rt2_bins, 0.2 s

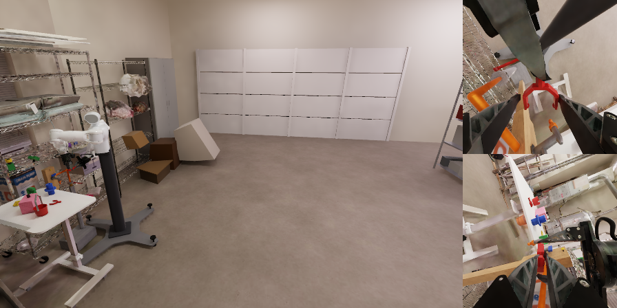R 278 -39 63, 47 87 -12, 36 -7 93, 13. L 316 -8 58, -15 21 -97, -55 79 26, 70. Camera -412 2536 1026, -32 -88 -35, -94 35 0

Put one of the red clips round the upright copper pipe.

0 128 128 128 128 128 128 255 130 125 140 128 128 128 50
